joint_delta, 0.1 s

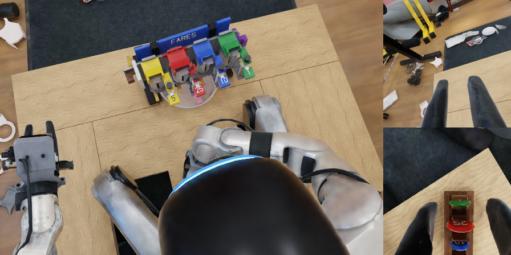R joints -49 -18 56 14 -31 2 72, 152 5 206, -30 26 -92, 66 75 0, 47. L joints 8 87 5 -21 -57 1 16, 329 244 425, 96 -10 -26, -20 -90 -39, 20. Camera 118 34 942, 21 -9 -97, -38 -92 0

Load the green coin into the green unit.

R491506528523511499473499 L500500500500500500500501
